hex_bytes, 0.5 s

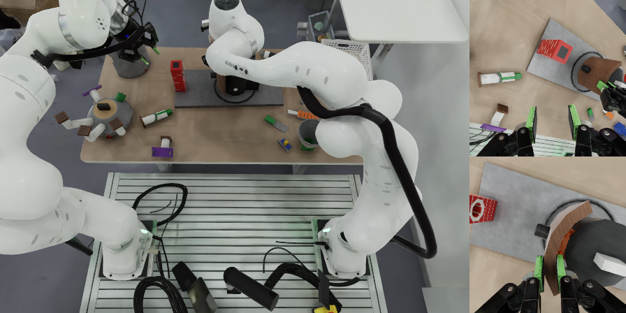R -46 839 775, -10 97 24, 92 -1 40, 14. L -263 708 696, 29 93 22, 78 -37 51, 40. Camera 1009, 2 91 43, 100 -2 0

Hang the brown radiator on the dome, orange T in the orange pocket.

7FC7FD80D8008008008A5800800800800800800846
